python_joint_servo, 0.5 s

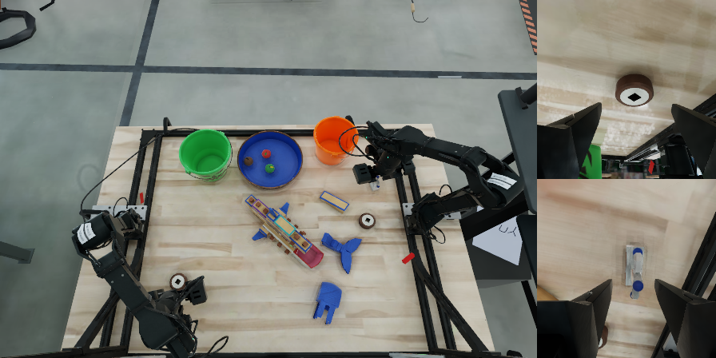R joints -54 77 40 -54 0 25, 153 -348 54, -1 0 -100, 19 -98 0, 44. L joints -55 114 76 -79 -10 18, -184 293 57, 48 12 -87, -24 97 0, 71. Camera -297 9 1021, 43 1 -90, -1 -100 -2
right.servo_j([-0.935, 1.349, 0.704, -0.943, 0.004, 0.428])
right.gripper.move(0.044)
left.servo_j([-0.954, 1.998, 1.318, -1.377, -0.178, 0.312])
left.gripper.move(0.071)

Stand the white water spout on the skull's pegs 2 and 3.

right.servo_j([-0.965, 1.411, 0.646, -0.824, 0.004, 0.439])
right.gripper.move(0.043)
left.gripper.move(0.072)
